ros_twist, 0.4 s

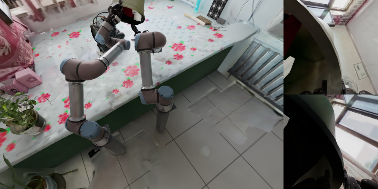R 746 -375 415, 82 7 57, 52 -51 -68, 26. L 602 -267 640, 34 -82 46, -34 35 88, 26. Camera -400 35 1016, 51 -18 -84, -45 -89 -8

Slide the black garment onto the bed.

right_twist: {linear: {x: -0.034, y: -0.036, z: 0.076}, angular: {x: -0.84, y: -0.88, z: 0.08}}
right_gripper: {position: 0.000}
left_twist: {linear: {x: -0.136, y: 0.028, z: -0.217}, angular: {x: -0.88, y: -0.90, z: 0.09}}
left_gripper: {position: 0.000}
